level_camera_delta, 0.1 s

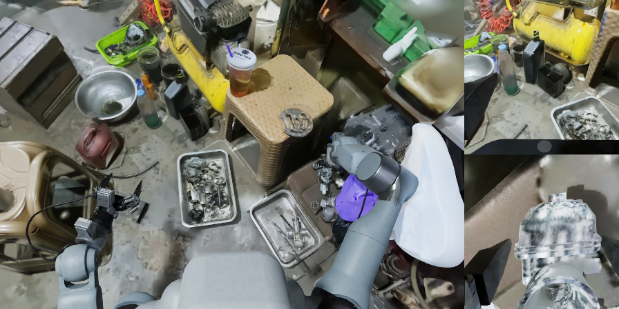R 413 1286 542, 1 99 14, 100 0 -7, 78. L -335 953 377, 22 27 94, 97 0 -23, 101. Camera 1474, 1 90 43, 100 -1 0

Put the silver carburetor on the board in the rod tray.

R501500501500500500457
